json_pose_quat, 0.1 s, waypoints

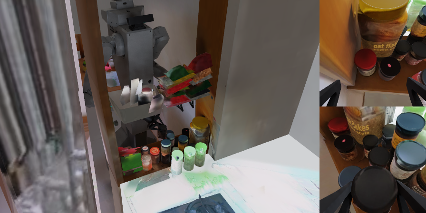R 421 1 179, 49 66 -58, 80 -60 -1, 58. L 363 247 217, 79 1 -61, 2 -100 1, 89. Camera 1735 -724 1374, -73 39 -56, 48 88 0
{"right": {"position": [0.421, 0.001, 0.179], "rotation": [0.209, -0.795, -0.395, -0.410], "gripper": 0.058}, "left": {"position": [0.363, 0.247, 0.217], "rotation": [0.001, 0.897, 0.010, 0.443], "gripper": 0.089}}

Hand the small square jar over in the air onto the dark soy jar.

{"right": {"position": [0.422, 0.002, 0.181], "rotation": [0.205, -0.794, -0.393, -0.415], "gripper": 0.040}, "left": {"position": [0.362, 0.246, 0.214]}}
